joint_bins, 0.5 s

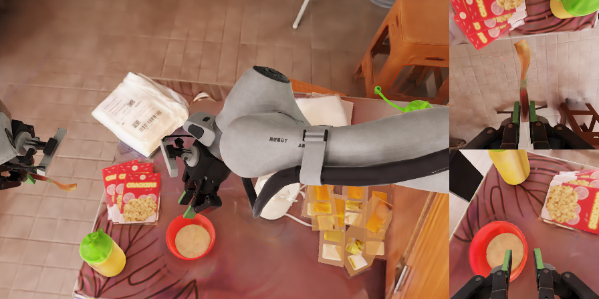R joints -29 59 65 -114 -22 129 -70, 415 125 79, -45 41 -80, 85 48 -23, 28. L joints -4 -13 26 -148 8 136 110, 400 424 181, 0 1 -100, -100 5 0, 9. Camera 129 7 849, 49 7 -87, 13 -99 0

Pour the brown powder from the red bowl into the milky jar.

140 107 113 126 160 134 106 83 128 129 128 129 128 128 128 0
